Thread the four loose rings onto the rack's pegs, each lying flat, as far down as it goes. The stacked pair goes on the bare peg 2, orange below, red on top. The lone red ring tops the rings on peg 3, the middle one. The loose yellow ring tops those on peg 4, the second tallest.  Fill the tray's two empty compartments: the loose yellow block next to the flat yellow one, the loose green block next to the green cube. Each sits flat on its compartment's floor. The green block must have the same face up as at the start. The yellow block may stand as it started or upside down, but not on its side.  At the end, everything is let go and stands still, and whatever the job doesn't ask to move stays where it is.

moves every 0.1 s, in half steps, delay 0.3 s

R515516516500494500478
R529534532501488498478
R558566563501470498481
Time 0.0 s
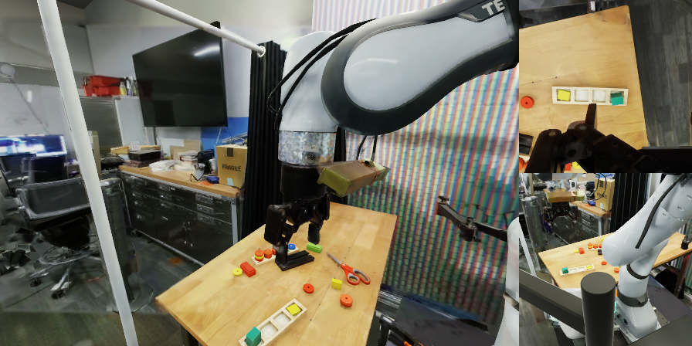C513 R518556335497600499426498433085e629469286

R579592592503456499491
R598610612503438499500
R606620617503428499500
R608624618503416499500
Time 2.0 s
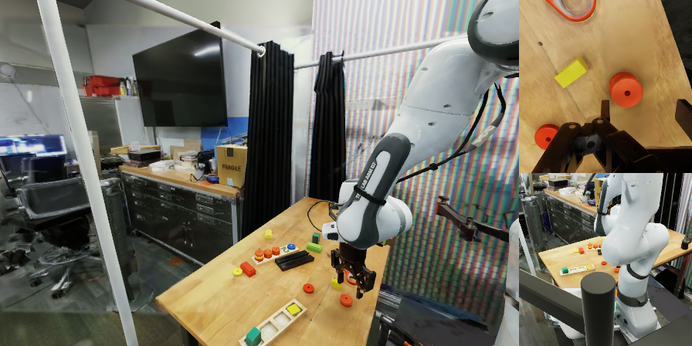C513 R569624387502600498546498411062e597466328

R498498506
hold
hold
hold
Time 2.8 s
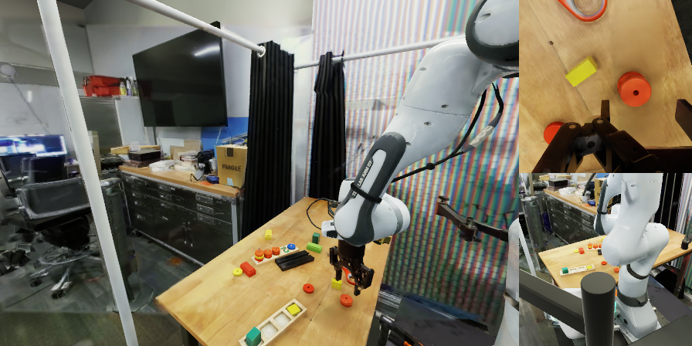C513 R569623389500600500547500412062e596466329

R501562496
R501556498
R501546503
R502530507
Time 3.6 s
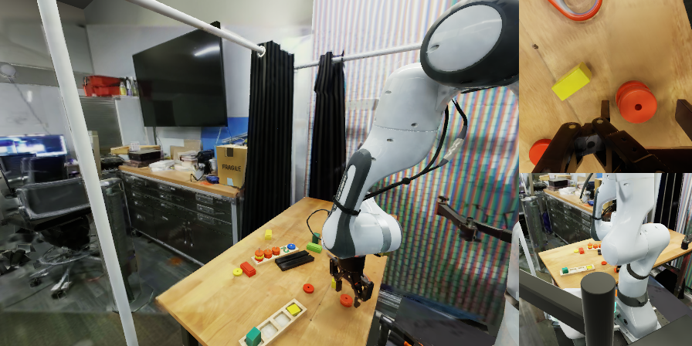C513 R569633388500600500547500412062e585470335

R496502501
hold
hold
hold
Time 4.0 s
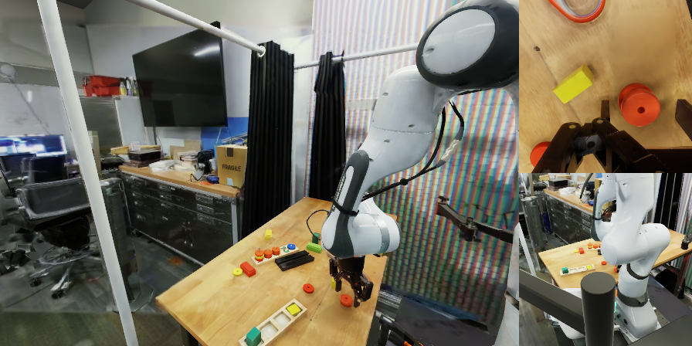C513 R569633389500600500547500412062e585471336

hold
hold
hold
R500500500501500498460
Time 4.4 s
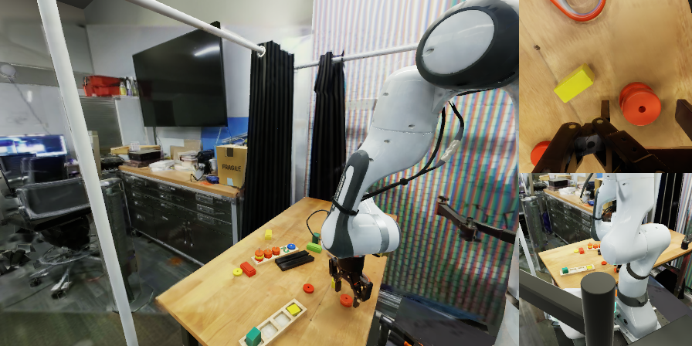C513 R569633389500600499547500412062e585471337

R500500500501500498460
R500500500500500500460
R500500500500500500460
R500498500500500500460
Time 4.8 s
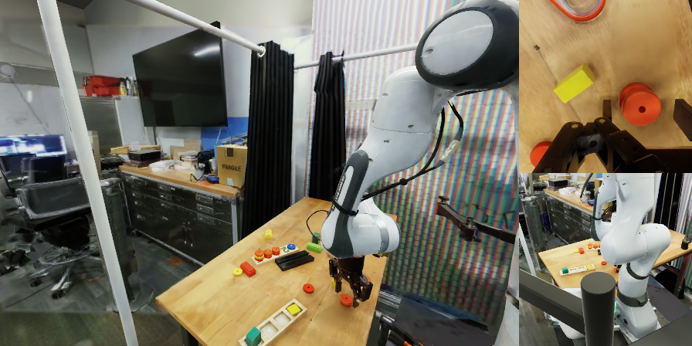C513 R569633389500600499547500412054e585471337

R500500500500500500465
R500500500500500500465
R500500500500500500465
hold
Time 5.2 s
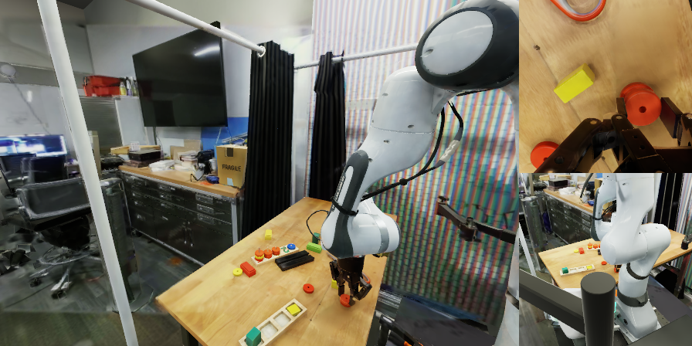C513 R569633389500600499547500412035e585471337

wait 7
R500498500
hold
R496474505
R494448511
R465430551
R435420585
R411434623
R402456647
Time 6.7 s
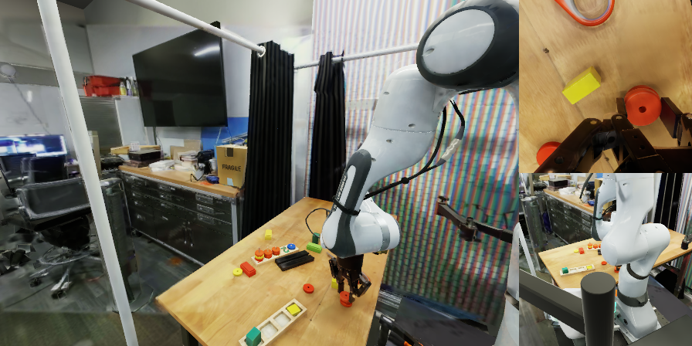C513 R569631391501600501548500412035e585471336

R402482660
R403504667494504494490
R400520670494504494490
R398528671493504495490
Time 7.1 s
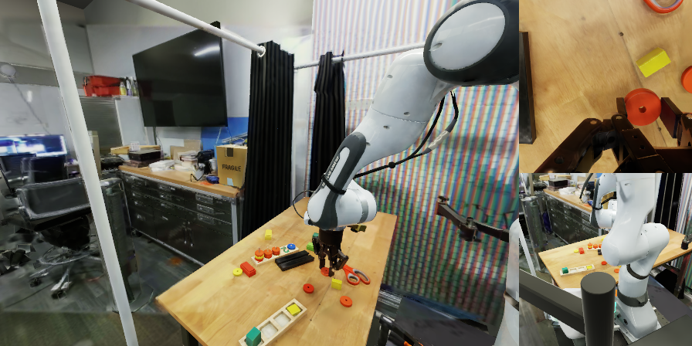C513 R556620408498600502549503413035e585471336

R396528671492504497490
R394526670492506497490
R412530643492506499490
R428536616492506499490
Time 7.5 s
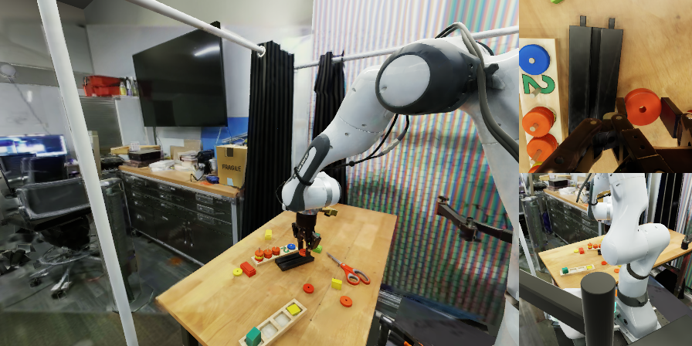C513 R542619433499600503549503413035e575480346

R455534571492506499490
R473526539492506499490
R486514516491506501490
R492504504493506502490
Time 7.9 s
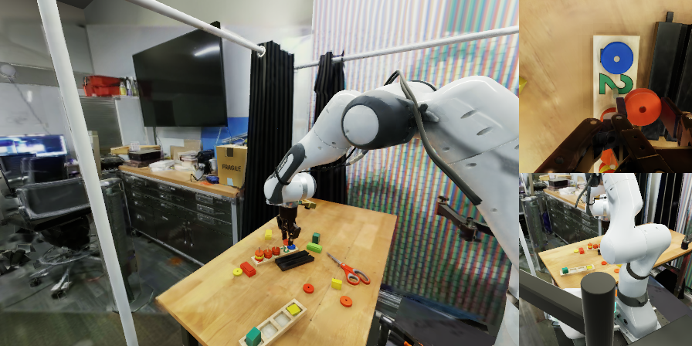C513 R530622453500600503550503413035e567493357

R494498498493506502490
R498496495493506502490
R499498497495506502490
R501500498
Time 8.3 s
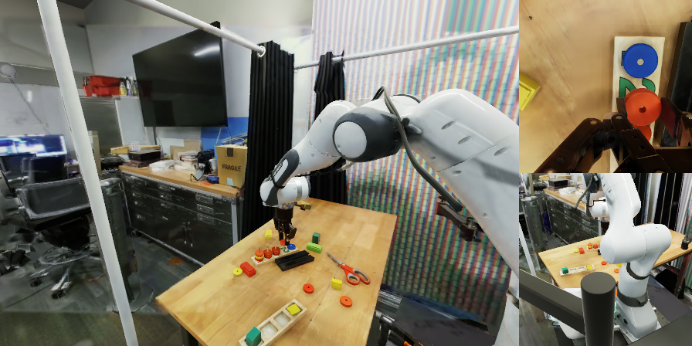C513 R527625457501600503550502413035e565499361

hold
hold
hold
hold
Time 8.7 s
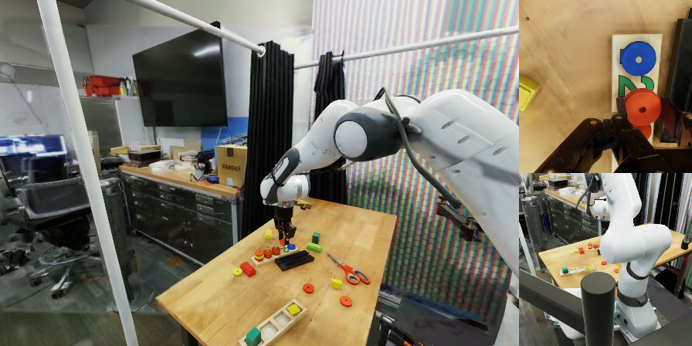C513 R527624457500600500547500412035e565499362

hold
hold
hold
R502506501
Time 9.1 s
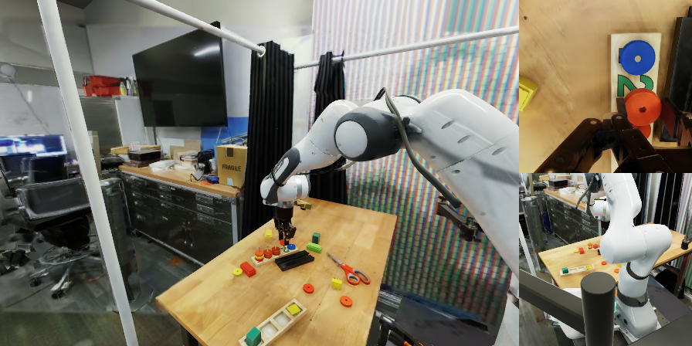C513 R527624456500600500547500412035e566499362

R502512501
R502514501
R501514503
R499510504
R498506506
R497502508
R497502508
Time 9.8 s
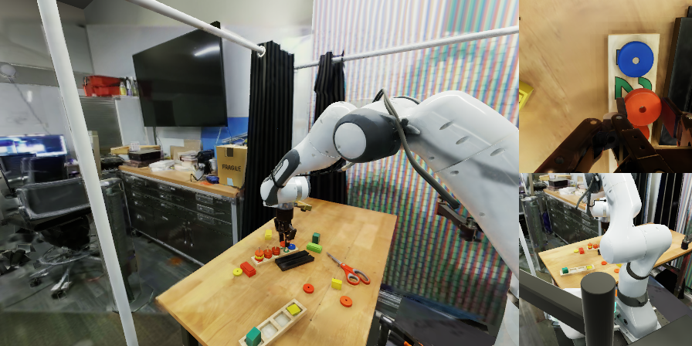C513 R528626456501600499547499412035e565499362

R497502508
R497502508
R498502506
R499502504
hold
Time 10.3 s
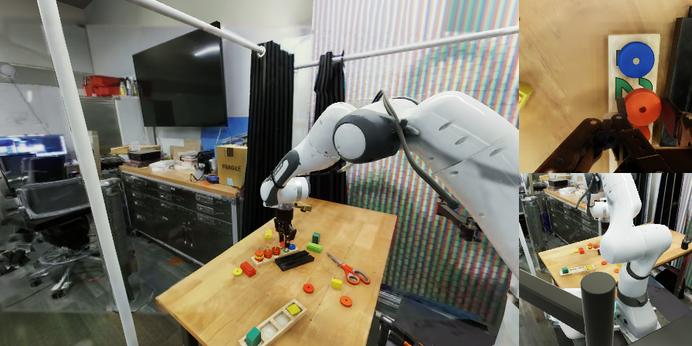C513 R528626456501600499547499412035e565500362

R500502500
hold
hold
R500502500
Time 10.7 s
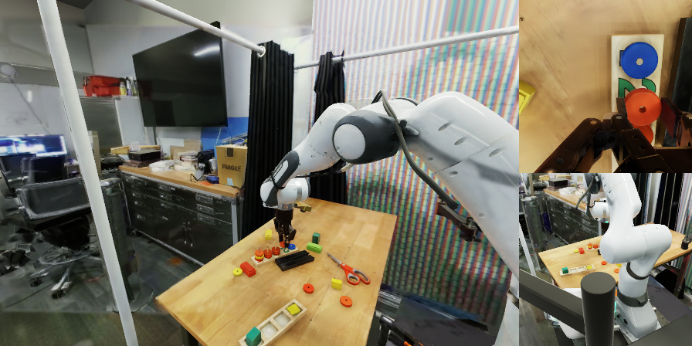C513 R527627456500600500547500412035e565500362

hold
R500504500
hold
R500504500
hold
R500504500
R500504500
R500506500
R500506500
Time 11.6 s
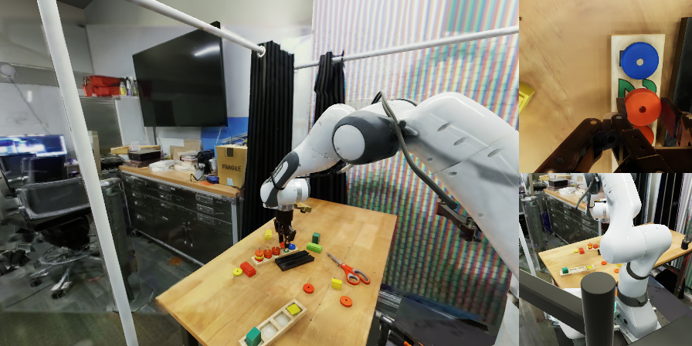C513 R527628456500600500547500412035e565500363

R500504500
hold
hold
hold
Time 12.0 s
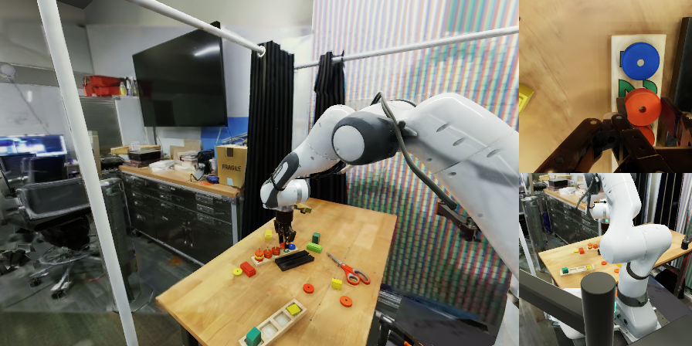C513 R527628456500600500547500412035e565501363

hold
R500506500
R500514500
R500520500
R500522500
R499520502
R499514502
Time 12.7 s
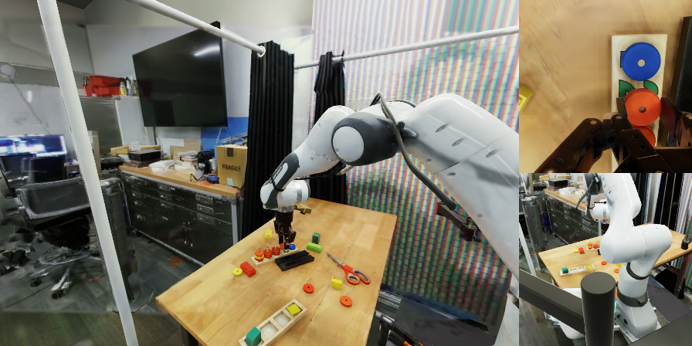C513 R527629456500600500547500412035e565501363

R499508502
hold
hold
hold
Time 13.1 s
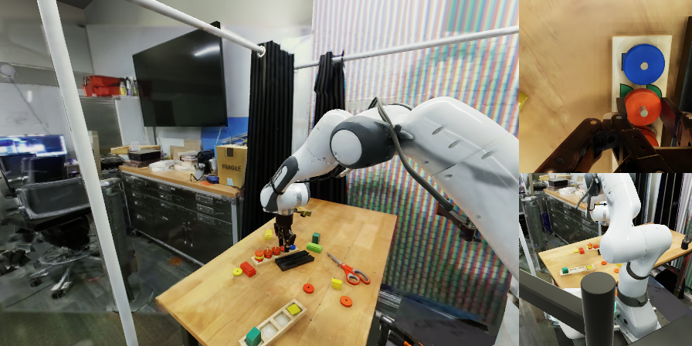C513 R527632456500600500547500411035e564503364

hold
R500500500500498500514
R500500500500498500514
R500500500500500500514
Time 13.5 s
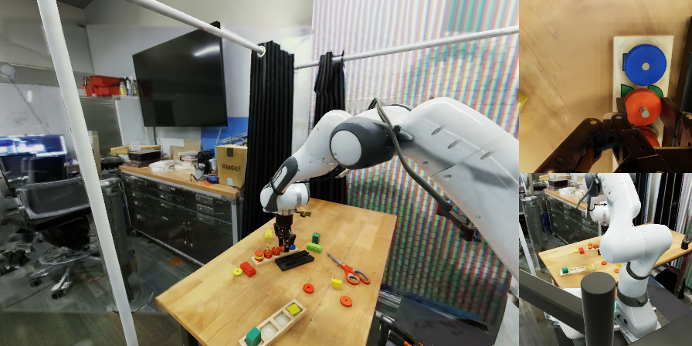C513 R527632456500600500547500412035e564503364

R500500500500500500508
hold
hold
hold
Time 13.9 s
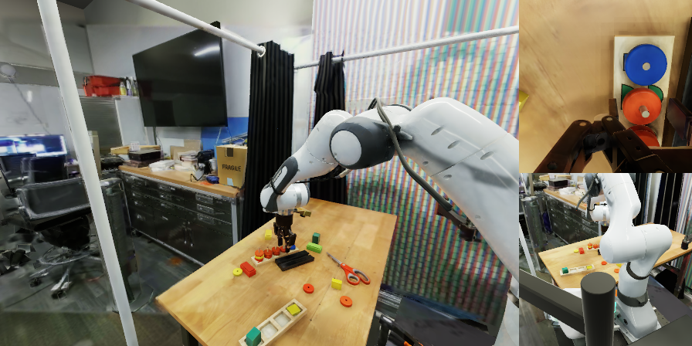C513 R527632456500600500547500412049e564503364

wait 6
R504474495
R509450488
R538432443
R568420395
R599434344
R619448311
R629464291
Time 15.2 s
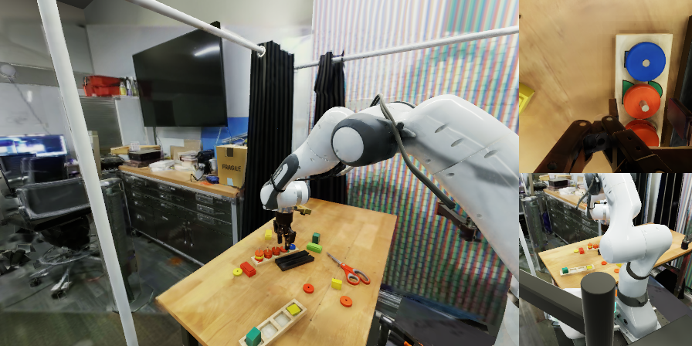C513 R527629456499600501547501412049e566500362

R634474283
R632476282
R631476284
R626478288
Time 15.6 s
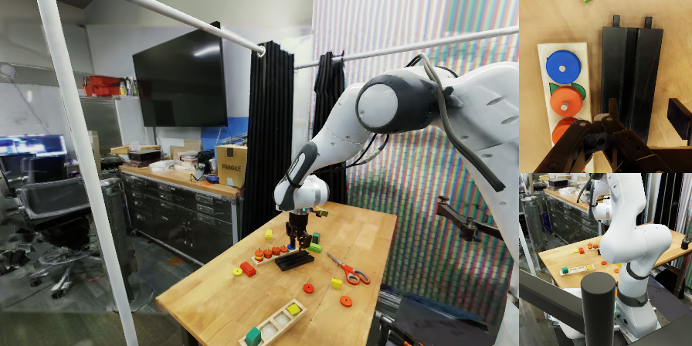C513 R540624436499600500546501411049e574484352

R620482292
R595496326
R570512359
R540508408
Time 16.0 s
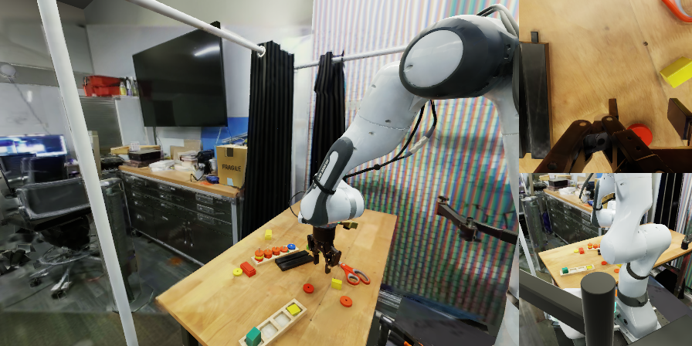C513 R558624410501600500548499412049e584473340

R520504445
R509496469
R503492480
R500492481
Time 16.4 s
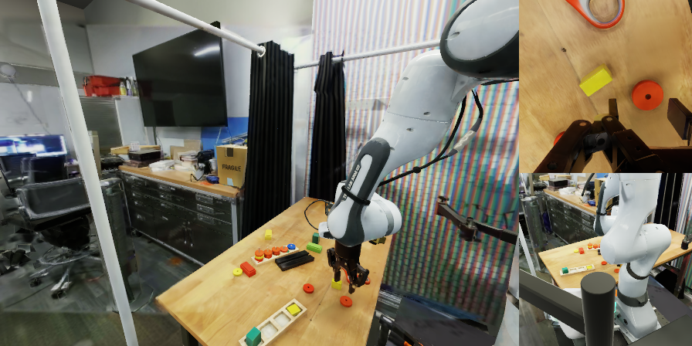C513 R569626393501600500548500412049e592468333

R500492481
R502492482
R503492486
R503494492
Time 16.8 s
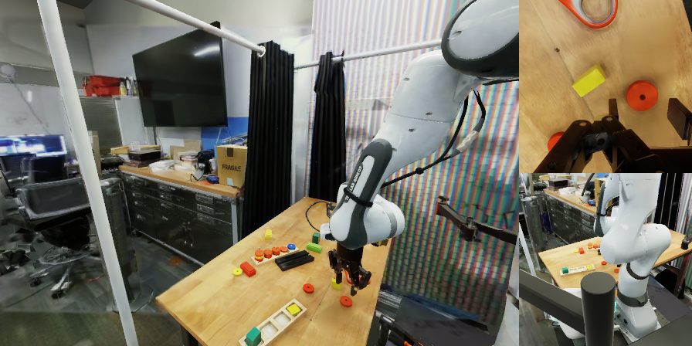C513 R569626391501600500548500412049e592468333

R501496498
R502500501
hold
R501504503
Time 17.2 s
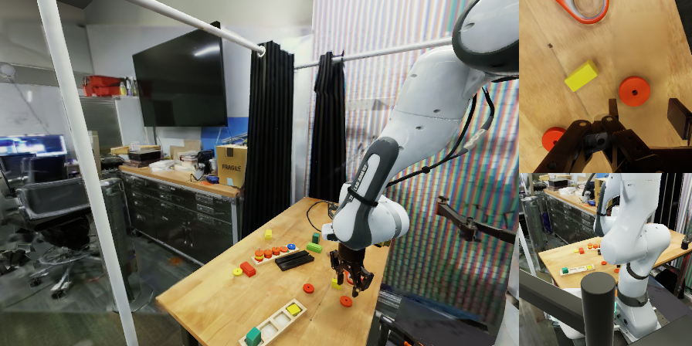C513 R569625389500600500548500412049e594467331

R501504503
R501504503
R501504503
R501504503
R501504503
R501504503
R501522503498500499513
R499540504498500499513
R499554504500500500511
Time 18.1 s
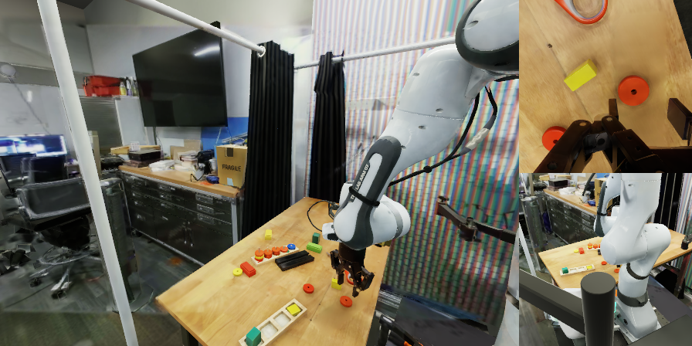C513 R569625389500600500547500412049e594467331

R496562505
R497556508
R499548508
R498530510
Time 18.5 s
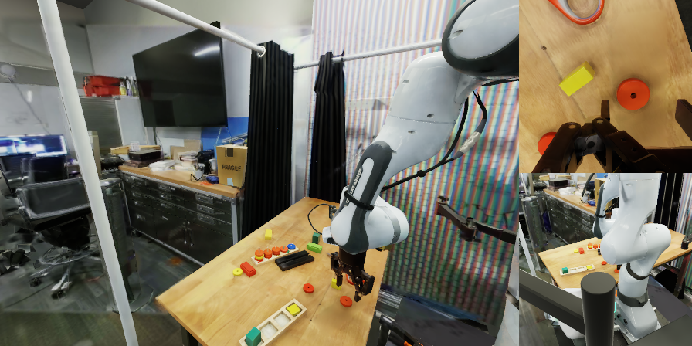C513 R569629388500600500546500411062e591468333

R497516509
R497506509
R495502509
R494500506
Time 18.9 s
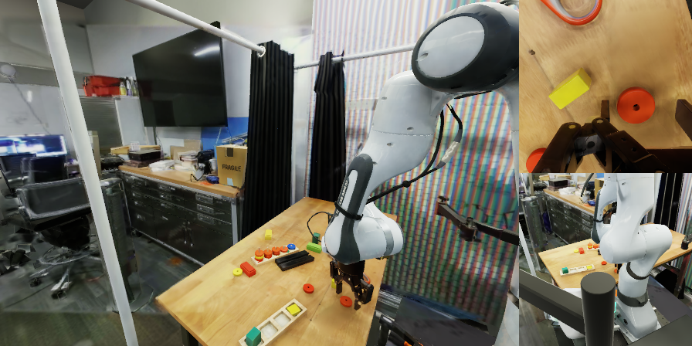C513 R570635388501600500546500411062e585472339

R494500504
R497502503
hold
hold
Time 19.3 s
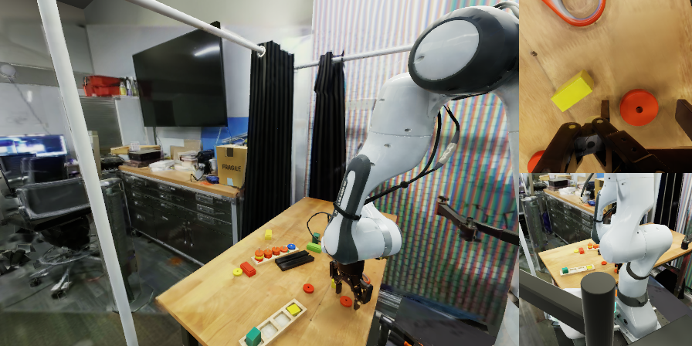C513 R570636389501600500547500412062e585472340

hold
hold
hold
hold
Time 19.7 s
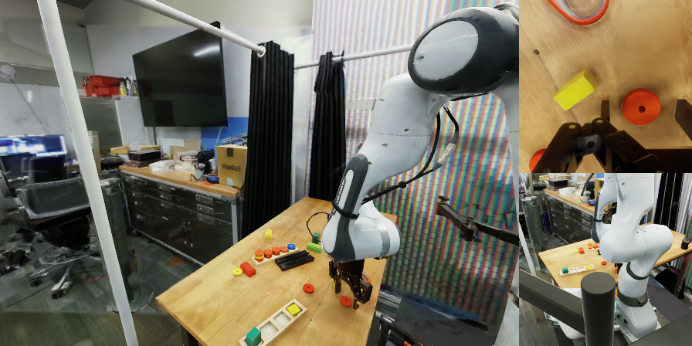C513 R569636389500600500547500412062e585473340

hold
R500498500500500500460
R500498500500500500460
R500498500500500500460
R500498500500500500460
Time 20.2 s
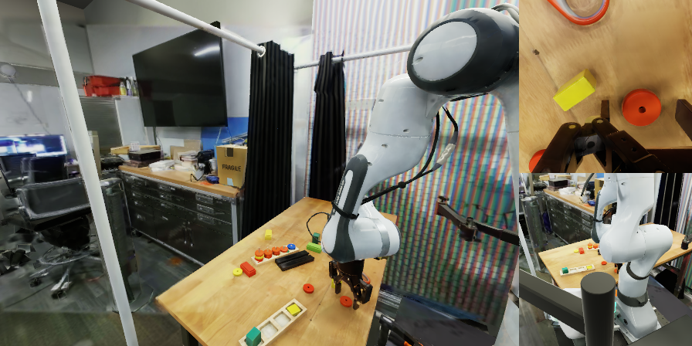C513 R569636389500600500547500412061e585473341

R500498500500500500460
R500498500500500500465
R500498500500500500465
R500498500500500500465
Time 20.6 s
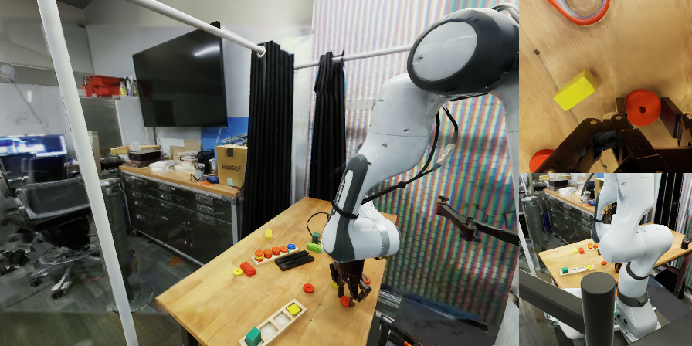C513 R569636389500600500547500412035e585473341

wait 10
R500476500
R498454499
R482426521
R463406538
R438420578
